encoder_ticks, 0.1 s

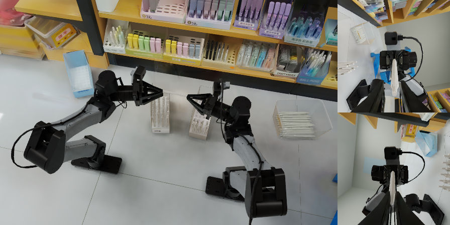R joints 17 53 22 38 -59 84, 210 -60 278, 24 97 6, 20 1 -98, 8. L joints -18 53 24 32 60 -81, 209 56 276, 22 -97 2, -20 -3 98, 22. Camera -379 -109 1100, 52 12 -84, 21 -98 0
2243,2656,2295,2479,1380,3009,8,1847,2656,2322,2407,2726,1131,22

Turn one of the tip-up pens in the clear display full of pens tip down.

2243,2656,2295,2479,1380,3009,0,1851,2661,2326,2419,2723,1125,19
